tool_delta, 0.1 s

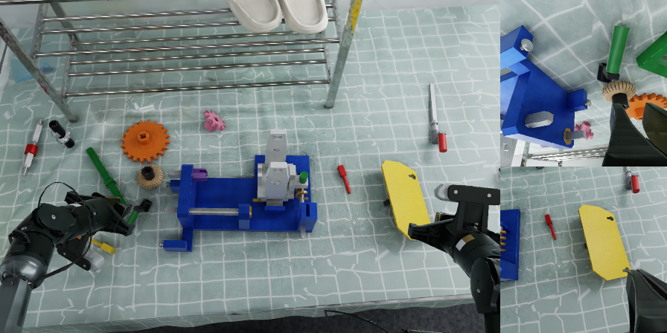R 321 689 225, 10 79 61, 99 -3 -13, 0. L -266 801 289, 26 84 48, -88 -1 48, 22. Camera 899, -1 90 43, 100 1 0

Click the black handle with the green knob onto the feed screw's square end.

R500500500 L511496510502504500499
